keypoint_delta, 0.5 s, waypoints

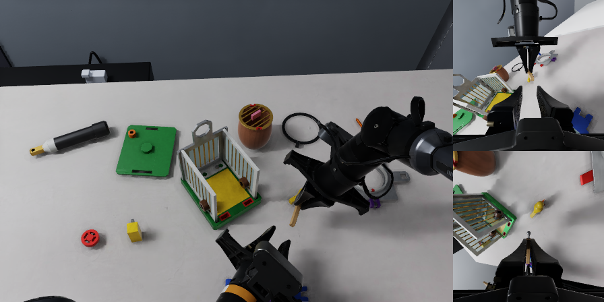R 140 630 348, -43 90 3, 82 41 -39, 7. L 84 626 266, 48 29 83, 71 42 -56, 27. Camera 719, 0 81 59, 100 0 0

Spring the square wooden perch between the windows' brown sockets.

R506513496491495493475489492 L500500500498498502504501497
